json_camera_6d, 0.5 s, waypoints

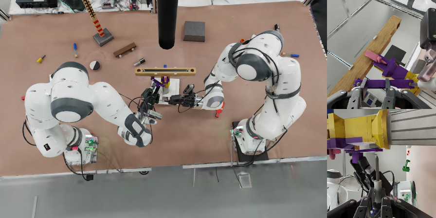R 7 -54 1069, -98 -5 -19, -20 28 94, 13. L -41 -129 1030, 41 -91 0, 55 25 80, 34. Camera 1164, 0 -29 -96
{"right": {"position": [0.007, -0.054, 1.069], "rotation": [-0.004, -0.958, 0.286, -0.200, 0.281, 0.938], "gripper": 0.013}, "left": {"position": [-0.041, -0.129, 1.030], "rotation": [0.729, 0.329, -0.600, 0.545, 0.249, 0.800], "gripper": 0.034}}

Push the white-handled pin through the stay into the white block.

{"right": {"position": [0.009, -0.059, 1.069], "rotation": [-0.004, -0.958, 0.285, -0.199, 0.280, 0.939], "gripper": 0.000}, "left": {"position": [-0.041, -0.129, 1.030], "rotation": [0.729, 0.329, -0.600, 0.546, 0.249, 0.800], "gripper": 0.000}}
